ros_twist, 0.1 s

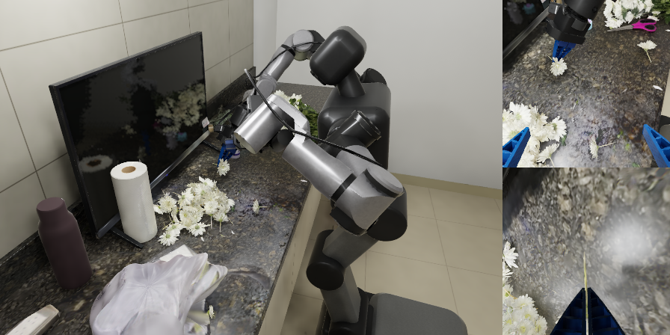R 453 39 55, 33 51 -79, -38 -70 -61, 1. L 248 241 261, 37 -73 -57, -89 -46 0, 101. Camera -63 1102 720, 30 -81 -50, -94 -34 0

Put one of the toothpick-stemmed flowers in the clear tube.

right_twist: {linear: {x: 0.065, y: -0.102, z: 0.102}, angular: {x: -0.93, y: -1.16, z: 1.22}}
right_gripper: {position: 0.001}
left_twist: {linear: {x: 0.000, y: 0.000, z: 0.000}, angular: {x: 0.00, y: 0.00, z: 0.00}}
left_gripper: {position: 0.101}
